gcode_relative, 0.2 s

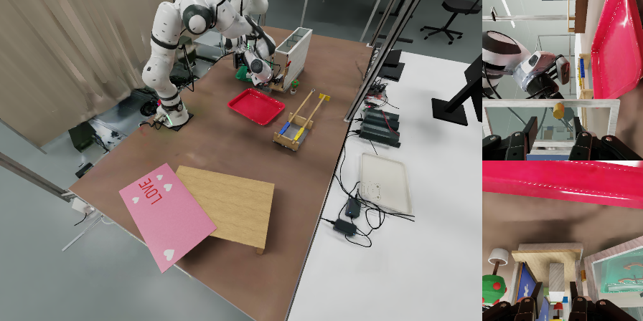R 434 16 110, 3 76 -65, -100 4 0, 34. L 266 42 152, 77 -64 1, 0 0 -100, 45. Camera 846 -1158 864, -30 51 -81, 87 48 -2

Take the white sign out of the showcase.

T2 G91 G1 X0.0 Y0.0 Z0.0 A0.0 B0.0 C0.0 S44.7
